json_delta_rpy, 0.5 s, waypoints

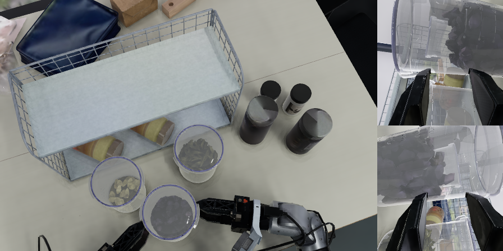R 210 -44 121, 45 89 -7, 22 -3 97, 37. L 209 68 121, 49 -86 -8, -21 -3 -98, 36. Camera 128 7 846, 32 -11 -94, -32 -95 0

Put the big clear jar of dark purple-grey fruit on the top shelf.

{"right": {"position": {"x": 1.5, "y": 5.9, "z": 80.9}, "rotation": {"roll": 0.6, "pitch": -1.8, "yaw": 3.1}}, "left": {"position": {"x": -0.1, "y": -8.2, "z": 81.7}, "rotation": {"roll": -0.6, "pitch": -1.6, "yaw": -3.5}}}
